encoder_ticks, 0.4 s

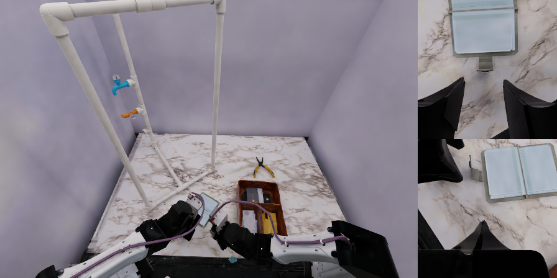R joints 73 87 32 24 19 9, 153 50 66, 53 69 -49, 79 -61 0, 0. L joints -45 52 25 -20 -8 -7, 185 148 63, 57 -38 -73, -56 -83 -2, 46. Camera -85 68 834, 71 0 -71, 2 -100 1
2883,3035,2415,2325,2261,2153,0,1532,2634,2332,1816,1957,1964,46

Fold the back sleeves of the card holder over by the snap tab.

2883,3035,2415,2328,2262,2154,0,1539,2691,2299,1931,1955,1957,46
